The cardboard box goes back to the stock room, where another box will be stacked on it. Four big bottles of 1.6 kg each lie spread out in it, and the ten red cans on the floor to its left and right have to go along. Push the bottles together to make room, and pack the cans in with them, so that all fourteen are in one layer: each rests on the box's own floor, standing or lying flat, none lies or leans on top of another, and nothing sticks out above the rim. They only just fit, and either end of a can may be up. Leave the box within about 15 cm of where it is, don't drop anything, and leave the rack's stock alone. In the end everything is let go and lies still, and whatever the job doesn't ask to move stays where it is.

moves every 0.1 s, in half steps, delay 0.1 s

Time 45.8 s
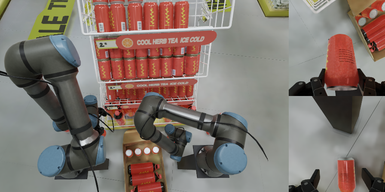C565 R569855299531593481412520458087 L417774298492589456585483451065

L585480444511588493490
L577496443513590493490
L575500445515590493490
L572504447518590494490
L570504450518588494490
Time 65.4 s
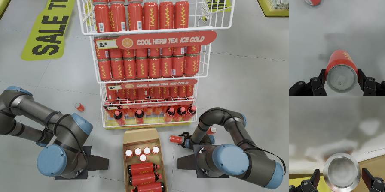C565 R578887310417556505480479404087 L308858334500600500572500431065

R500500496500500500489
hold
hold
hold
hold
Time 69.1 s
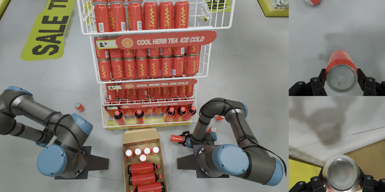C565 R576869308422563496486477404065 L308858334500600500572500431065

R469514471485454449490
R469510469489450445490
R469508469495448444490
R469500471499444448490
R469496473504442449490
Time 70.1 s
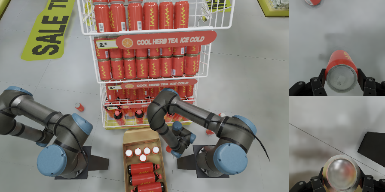C565 R563866295510594468548467419065 L308858334500600500572500431065

R471412485507410483490
R464406483501410486490
R460406483497410490490
R450406480495410492490
R440406479493410495490
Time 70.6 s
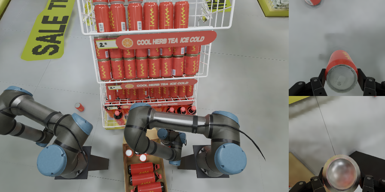C565 R556846291537592488586461467065 L308858334500600500572500431065

R413412472500422500490
R393418467505432506490
R366438462515456515490
R356452459520470520490
R345470455525488530490
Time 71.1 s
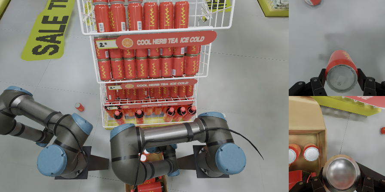C565 R534828284535593512592464514065 L308858334500600500572500431065

R343478454527492532490
R341488454527498536490
R341492452529500536490
R349496451529500536490
R355498451531500533490
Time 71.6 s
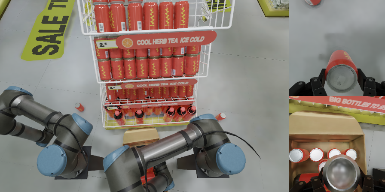C565 R499824274510593534598485513065 L308858334500600500572500431065

R384506458531500527490
R404512464530500523490
R448516481525500512490
R473516490521500506490
R496510498510500501490
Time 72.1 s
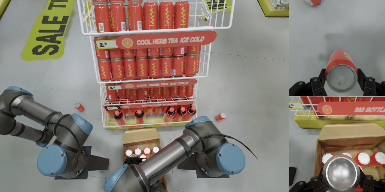C565 R477826266494584554599500511065 L308858334500600500572500431065

R498506498
hold
hold
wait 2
R494508503
R488516505
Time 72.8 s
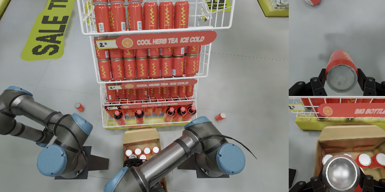C565 R477827266493582557599500511065 L308858334500600500572500431065

R488542505
R492564503
R498576502
R498572500
R500560500
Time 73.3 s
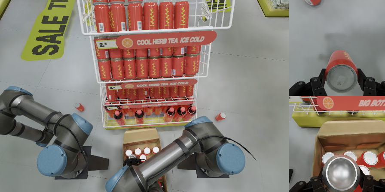C565 R475838267493582557599500511065 L308858334500600500572500431065

R500554500
R500554502
R500560504
R499566506
R499570508
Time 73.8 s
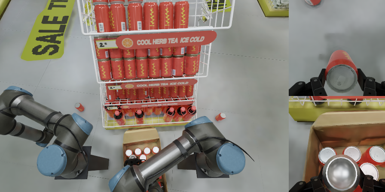C565 R475852267493582557599500511065 L308858334500600500572500431065

R498568504
R500564502
R500558500
R500556500
R500540500
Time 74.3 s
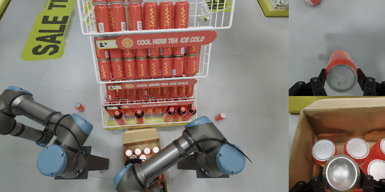C565 R475867268493582557599500511065 L308858334500600500572500431065

R500528500
R500510500
R500504500
R500500500500500500514
R500500498500500500508
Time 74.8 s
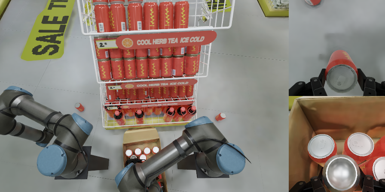C565 R475871268493582557599500511065 L308858334500600500572500431065

R500500498500500500508
hold
R500490500
R500478500
R498454498
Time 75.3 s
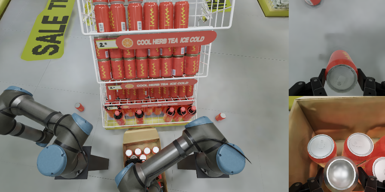C565 R475871268494582557599500511073 L308858334500600500572500431065

R496436496
R496414498
R498402498
R498400498
R498408498
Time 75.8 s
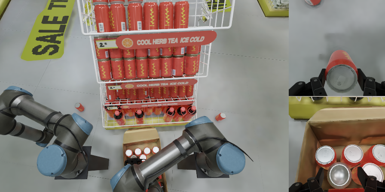C565 R475854268494582557599500511073 L308858334500600500572500431065

R496434496
R496456496
R496480496
R498490498
hold
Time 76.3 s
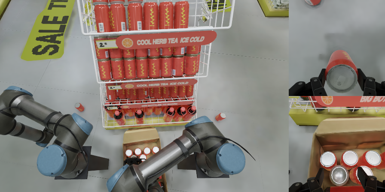C565 R475842268494582557599500511073 L308858334500600500572500431065

hold
hold
R510500505498506500514 L512494497498502500490
R521502510496512500514 L522488496
R548504522490530501514 L547470492492504499490
R567504530486542501500 L565458490490504499490
